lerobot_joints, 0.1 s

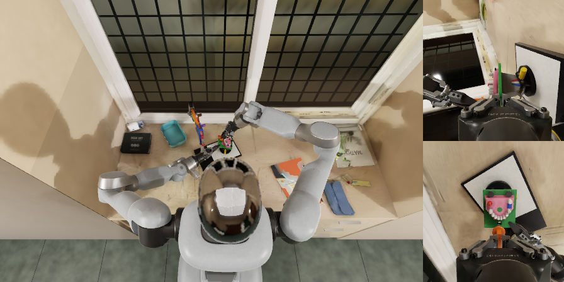R joints 21 62 -79 76 -125 29 42, 557 -9 145, 5 48 -88, -99 11 1, 8. L joints 24 -42 65 -88 41 10 -25, 526 7 94, 63 -76 -18, 2 25 -97, 6. Camera -151 26 1309, 50 2 -86, 0 -100 -2
{"right_j1.pos": 21.2, "right_j2.pos": 61.7, "right_j3.pos": -78.8, "right_j4.pos": 76.1, "right_j5.pos": -125.4, "right_j6.pos": 29.4, "right_j7.pos": 41.8, "right_grip.pos": 7, "left_j1.pos": 23.8, "left_j2.pos": -42.1, "left_j3.pos": 64.7, "left_j4.pos": -88.1, "left_j5.pos": 40.6, "left_j6.pos": 10.3, "left_j7.pos": -25.1, "left_grip.pos": 6}

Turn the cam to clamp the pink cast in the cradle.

{"right_j1.pos": 20.9, "right_j2.pos": 61.5, "right_j3.pos": -78.9, "right_j4.pos": 77.0, "right_j5.pos": -125.8, "right_j6.pos": 29.1, "right_j7.pos": 40.8, "right_grip.pos": 0, "left_j1.pos": 23.8, "left_j2.pos": -42.1, "left_j3.pos": 64.7, "left_j4.pos": -88.1, "left_j5.pos": 40.6, "left_j6.pos": 10.3, "left_j7.pos": -25.1, "left_grip.pos": 0}
